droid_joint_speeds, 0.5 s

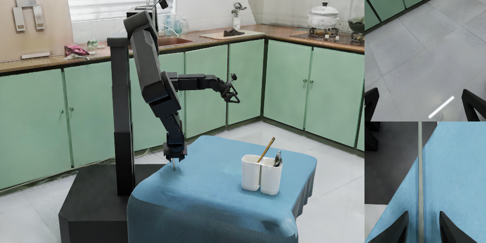R joints -23 61 92 -90 -10 19 -1, 258 -275 34, -1 51 -86, 100 3 0, 35. L joints 6 -8 0 86 0 0 -36, 604 268 160, 82 9 -56, 0 -99 -15, 99. Torso joints 114. Base. Camera 261 -2027 856, 2 94 -34, 100 -2 0

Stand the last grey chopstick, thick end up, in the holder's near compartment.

[0.02, -0.07, 0.00, 0.10, 0.02, -0.02, -0.03, 0.63, 0.00, 0.00, 0.00, 0.00, 0.00, 0.00, 0.00, 0.01, 0.000, 0.000, 0.000, 0.000]
